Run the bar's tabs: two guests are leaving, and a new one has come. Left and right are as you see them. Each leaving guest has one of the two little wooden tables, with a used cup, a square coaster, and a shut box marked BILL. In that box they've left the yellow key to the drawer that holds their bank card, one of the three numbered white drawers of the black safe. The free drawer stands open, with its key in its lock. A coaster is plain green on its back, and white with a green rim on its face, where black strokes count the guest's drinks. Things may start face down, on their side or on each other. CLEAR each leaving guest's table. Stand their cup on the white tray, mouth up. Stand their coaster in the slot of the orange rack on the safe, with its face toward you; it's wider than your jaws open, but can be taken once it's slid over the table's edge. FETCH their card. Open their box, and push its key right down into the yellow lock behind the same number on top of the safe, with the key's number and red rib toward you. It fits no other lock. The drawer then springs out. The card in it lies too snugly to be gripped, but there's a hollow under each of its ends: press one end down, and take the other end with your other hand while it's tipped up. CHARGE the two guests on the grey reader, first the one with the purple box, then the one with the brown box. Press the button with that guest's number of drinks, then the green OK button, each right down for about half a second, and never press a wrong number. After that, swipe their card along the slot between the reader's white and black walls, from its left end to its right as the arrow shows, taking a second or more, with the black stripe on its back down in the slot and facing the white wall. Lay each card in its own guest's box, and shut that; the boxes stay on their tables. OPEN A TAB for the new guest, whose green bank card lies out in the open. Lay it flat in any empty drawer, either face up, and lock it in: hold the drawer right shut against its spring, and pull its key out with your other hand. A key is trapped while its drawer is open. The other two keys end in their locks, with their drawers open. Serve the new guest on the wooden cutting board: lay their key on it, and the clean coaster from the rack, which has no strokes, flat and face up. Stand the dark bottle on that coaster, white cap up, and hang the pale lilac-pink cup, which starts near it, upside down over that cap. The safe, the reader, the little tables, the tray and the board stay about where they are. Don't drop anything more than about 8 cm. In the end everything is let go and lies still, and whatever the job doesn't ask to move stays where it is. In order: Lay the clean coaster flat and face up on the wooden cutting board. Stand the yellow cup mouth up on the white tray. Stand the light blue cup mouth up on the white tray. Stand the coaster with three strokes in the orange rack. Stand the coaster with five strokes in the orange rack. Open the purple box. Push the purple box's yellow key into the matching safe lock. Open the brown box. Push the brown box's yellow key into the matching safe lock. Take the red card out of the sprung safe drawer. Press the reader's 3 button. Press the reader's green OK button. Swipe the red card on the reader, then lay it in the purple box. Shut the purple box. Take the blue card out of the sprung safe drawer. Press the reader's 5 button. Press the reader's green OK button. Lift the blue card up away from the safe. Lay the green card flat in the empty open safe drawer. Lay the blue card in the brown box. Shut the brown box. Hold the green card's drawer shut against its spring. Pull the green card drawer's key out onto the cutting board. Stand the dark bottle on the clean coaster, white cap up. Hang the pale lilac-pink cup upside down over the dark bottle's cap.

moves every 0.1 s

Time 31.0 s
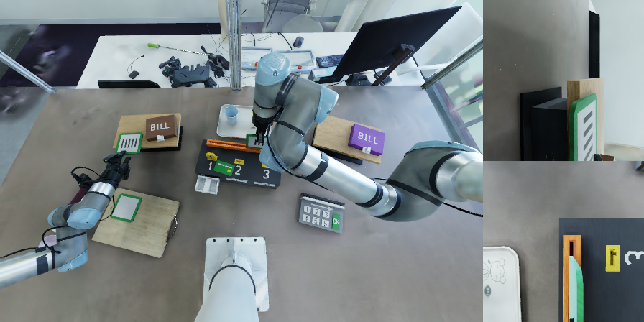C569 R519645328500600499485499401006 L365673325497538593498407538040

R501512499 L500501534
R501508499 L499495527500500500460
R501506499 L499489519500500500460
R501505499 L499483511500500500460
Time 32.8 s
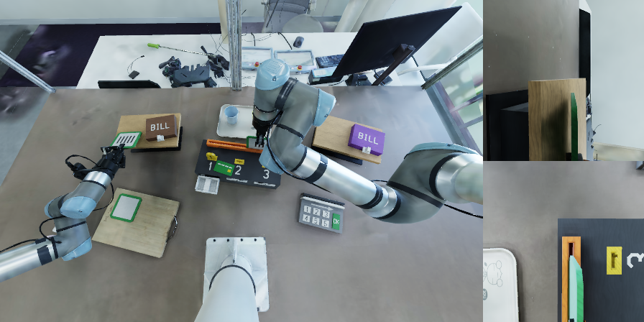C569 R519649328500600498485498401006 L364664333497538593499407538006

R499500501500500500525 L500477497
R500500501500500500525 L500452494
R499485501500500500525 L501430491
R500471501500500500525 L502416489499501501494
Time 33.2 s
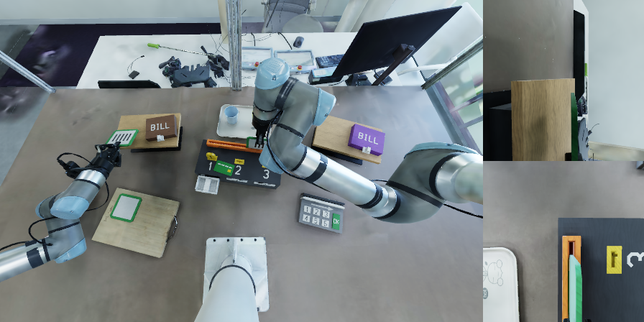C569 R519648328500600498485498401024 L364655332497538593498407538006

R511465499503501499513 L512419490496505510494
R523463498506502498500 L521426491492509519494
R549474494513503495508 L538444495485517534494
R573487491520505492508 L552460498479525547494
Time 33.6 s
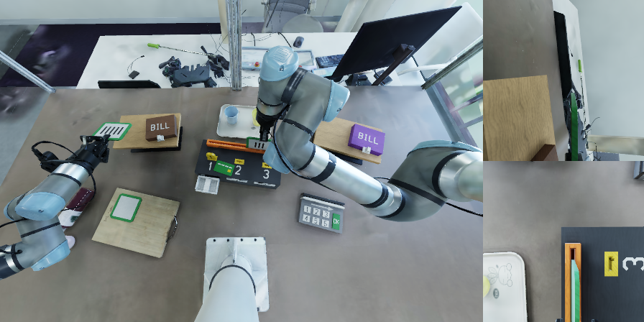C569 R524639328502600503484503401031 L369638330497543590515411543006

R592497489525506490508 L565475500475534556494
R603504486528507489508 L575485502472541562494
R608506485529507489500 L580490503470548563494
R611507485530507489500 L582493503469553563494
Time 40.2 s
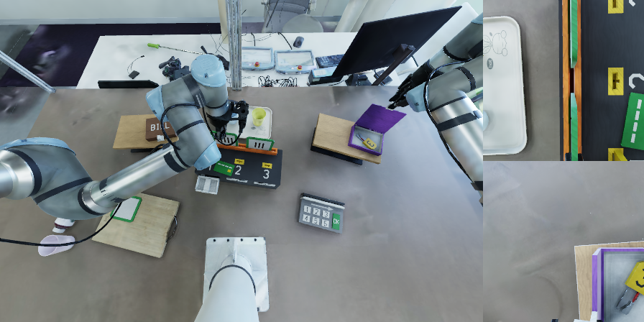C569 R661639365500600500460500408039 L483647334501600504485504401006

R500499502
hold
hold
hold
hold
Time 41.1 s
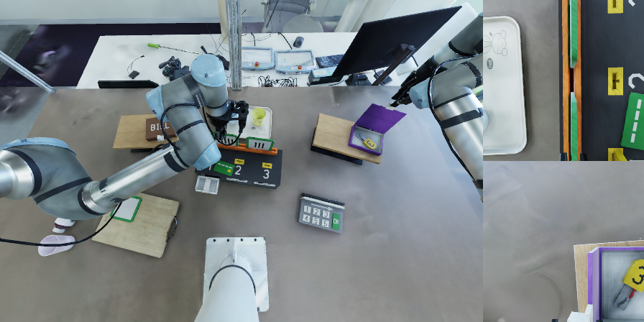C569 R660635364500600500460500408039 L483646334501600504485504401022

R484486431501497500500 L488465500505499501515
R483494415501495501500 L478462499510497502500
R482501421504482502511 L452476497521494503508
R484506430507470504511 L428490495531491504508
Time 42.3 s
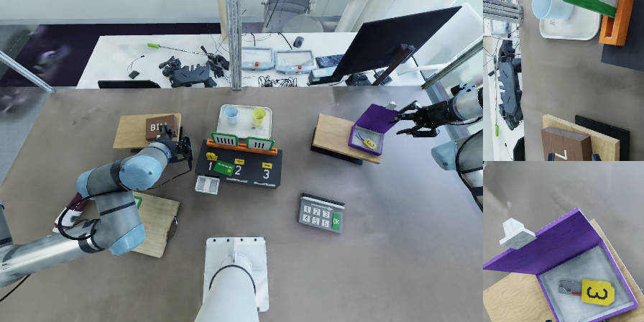C569 R652639336481595526566532432050 L428645332486565574502575434037

R495517491535426488500 L411520493540493497500
R496517491538427485500 L426530496533495498500
R496517491540429482500 L449545501522497498500
R496517491542431480500 L467556505514499499500
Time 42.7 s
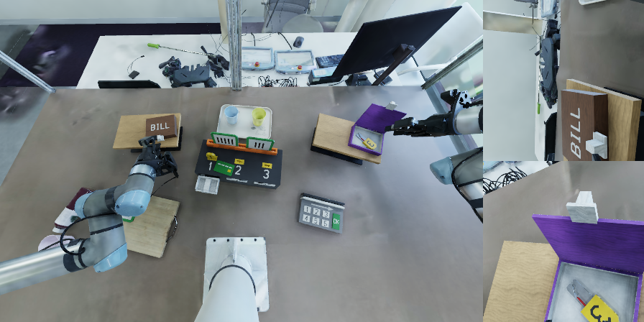C569 R651643334471587540594534494050 L410651331483542589507591459037

R497520492542436479500 L481553507508500499500
R497523493541440478500 L490547507504500500500
R499537498533454482500 L495533505
R502549503525466486500 L499521503
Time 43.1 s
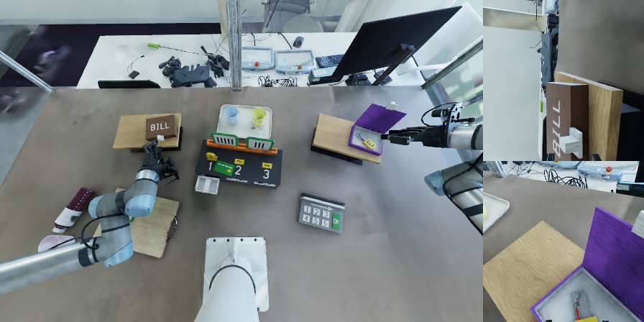C569 R651649333462578550587511548050 L406662333483537591507593463037

R503557506516479491500 L500512501
R503560508509488495500 L501506500
R502552506505494498500 L501502500
R502543504502497499500
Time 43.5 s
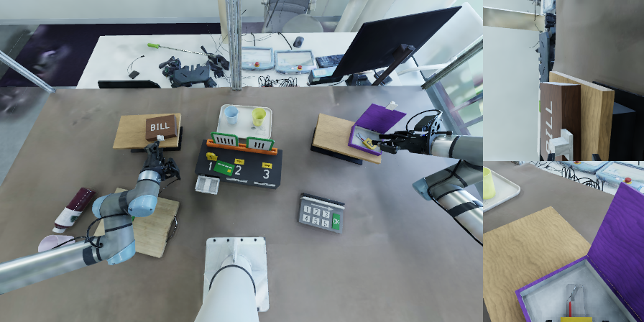C569 R651660335460575553580501560050 L406665333483537591507593464037

R501533502
R500527500 L500498499
R500519499 L500498499
R500512499 L500498499
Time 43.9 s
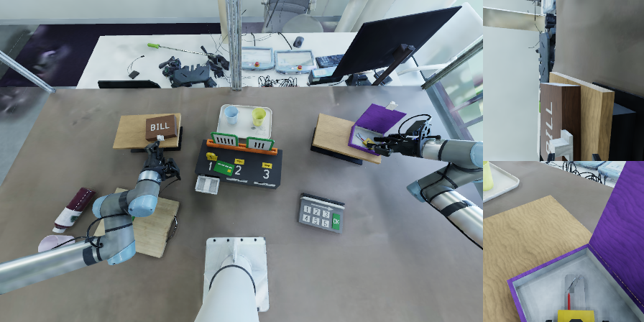C569 R652668336459574553579500561050 L406665333483537591507593464037

R500507499500500500460
R500504500500500500460
R499502499500500500460
R499502499
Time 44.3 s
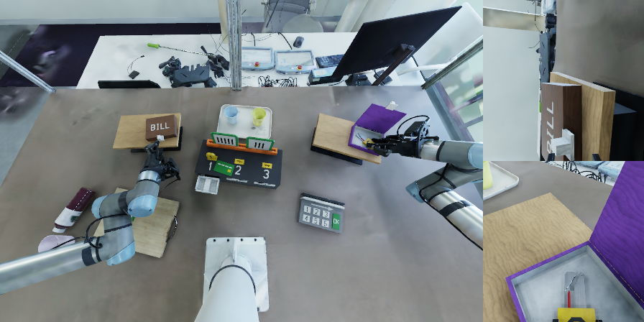C569 R652670336459574553579500561038 L406664333483537591507593464037

R499501499500500500463
R500501499500500500463
R500501499500500500463
hold
R501482495 L498502511
R501463491 L497504521
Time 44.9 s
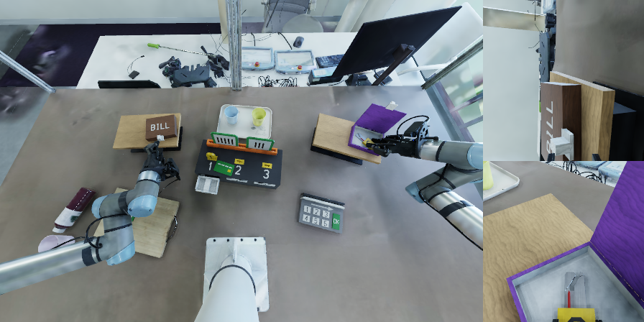C569 R651669335459574553579500561037 L406665333483537591507593464037

R496447488501498498490 L495504529
R491437486503496495490 L495502534
R469446483510487484490 L495498532499500500500
R448457481517478474490 L495493529
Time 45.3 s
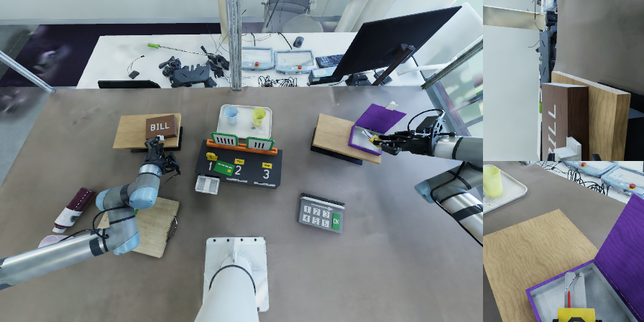C569 R648656332461574554577494564037 L405666340483537591507593463037

R426470479523469463490 L496485522495500499500
R410480477527462454490 L497477517491500498500
R401486476527457448490 L498471514486500497500
R396489475527455444490 L498465513481500496500
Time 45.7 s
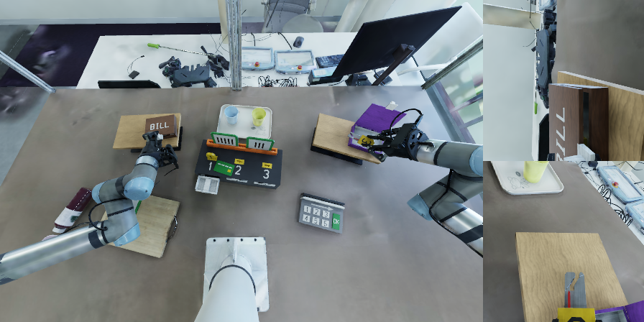C569 R628651328470575559547457577037 L404661345484544589508590457037

R394491474525454442490 L497460517474500495500
R393492473523454440490 L496455521468500494500
R392492473520454439490 L495452529462500493500
R392492473518454438490 L494450534458501492500
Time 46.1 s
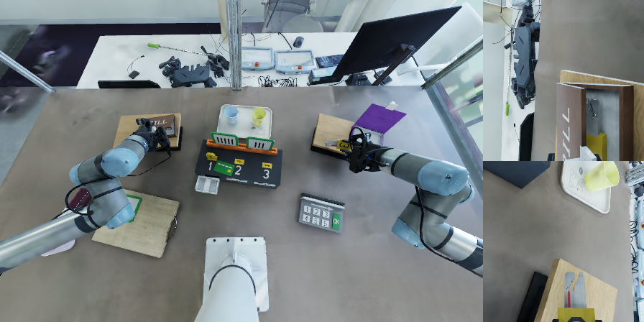C569 R606650323482574565497434575037 L403654349485562577511579439037

R391491474515454437490 L493452541456501491500
R391491474513454436490 L492454545454501490500
R391491474510455435490 L491460551454500490500
R391491474507455434490 L491465555453500490500
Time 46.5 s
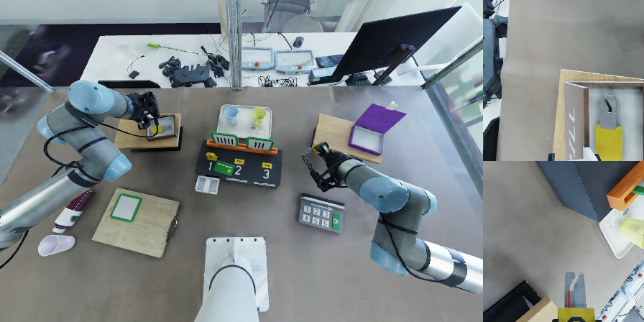C569 R576649317497572570432448551037 L401644361490589545515546412037

R395492474505458437490 L491472558454500490500
R398492475503461440490 L491478560456500490500
R413497480501471455490 L492485558466499491500
R427502484500480468490 L492490555476499493500
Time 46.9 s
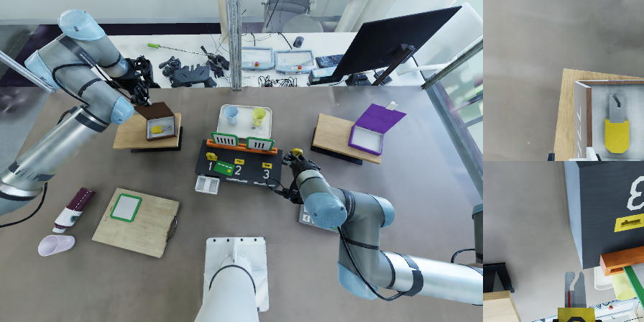C569 R554648312508568573405484525037 L398640373496599513517514402037

R441508488500489481490 L493493547485499495500
R450511490500494490490 L494496540492500497500
R455514492500497495490 L495498528496500498500
R458515493 L497498518
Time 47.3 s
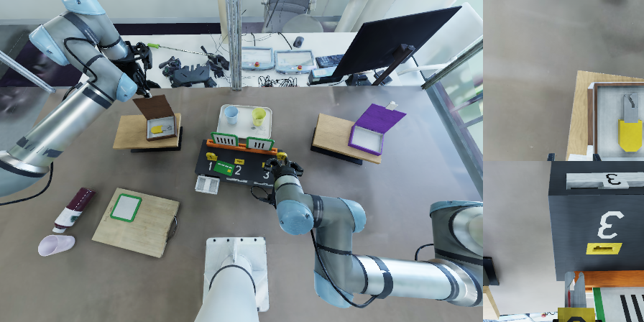C569 R539650308511567573401499516037 L397639384500600500518500402037

R463514494 L499498511
R467513495 L500498506
R477509496 L500497504
R485505498 L500497503
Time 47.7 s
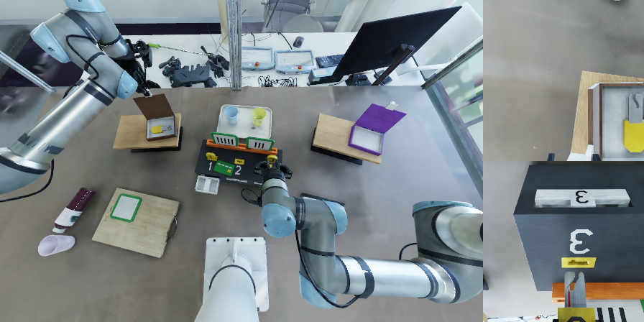C569 R531653307511567574401500515037 L396639386500600500518500402037

R492503499 L500497502
R496501500 L500498501
hold
hold
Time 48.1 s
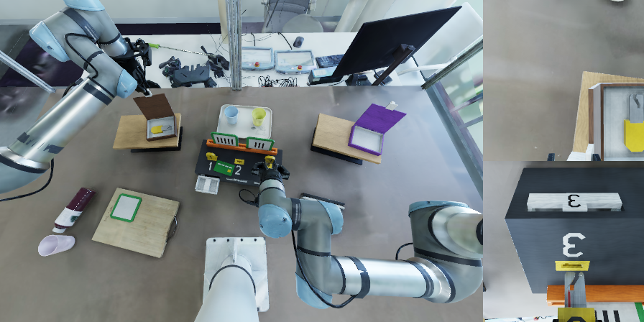C569 R529654307511567573401500516037 L396638386500600500518500402037

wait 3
R502503500
R502506500
R502508500
R502510500
R502510500
R502510499
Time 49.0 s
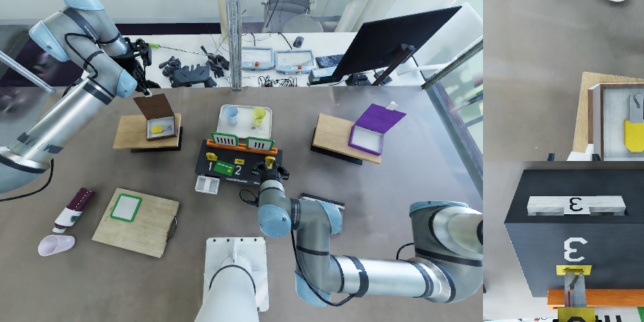C569 R530656307512567574401500516037 L396638386501600500517500402037

R502511499
R502512499
R501513499
R501514499
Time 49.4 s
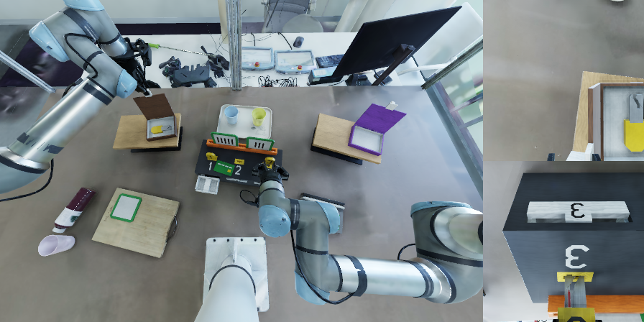C569 R530658307511567574401500516037 L396638386500600500518500402037

R501515499
R501515499
R501515499
R501516499
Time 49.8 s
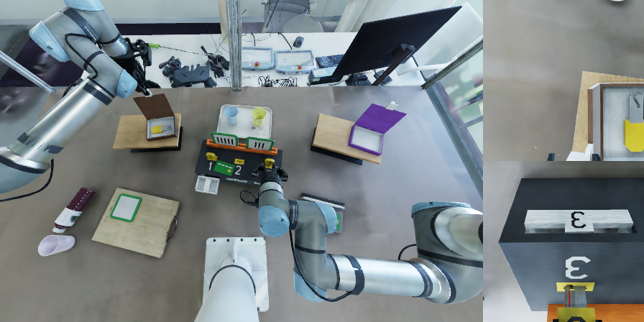C569 R530661307511567574401500516037 L396638386500600500518500402037

R501516500
R501516500
R501515500
R501514500
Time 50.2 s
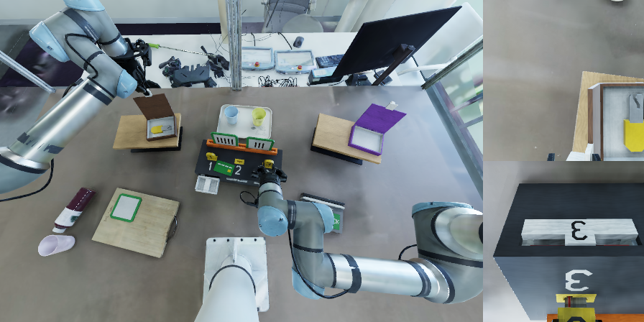C569 R530665307511567574401500516037 L396639386500600500518500402037

R500512499
R500510500
R500507499
R500505500
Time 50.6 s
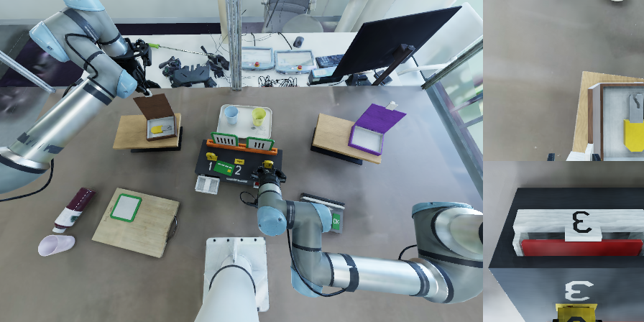C569 R530667307511567574401500516037 L396639386500600500518500402037

R500503499
R500502499
hold
hold
